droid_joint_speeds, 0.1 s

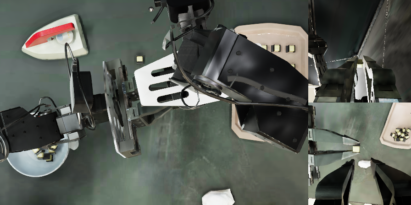R joints -25 24 -39 -1 104 52, 206 -52 270, 0 0 -100, 21 -98 0, 29. L joints 27 21 34 15 -69 -28, 205 -36 221, 22 -94 25, 94 13 -33, 17. Camera 145 7 861, 7 0 -100, -1 -100 0

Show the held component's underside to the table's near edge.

[0.00, 0.00, 0.00, 0.00, 0.00, 0.00, 0.51, 0.18, 0.14, -0.16, 0.44, -0.19, 1.01, 0.98]
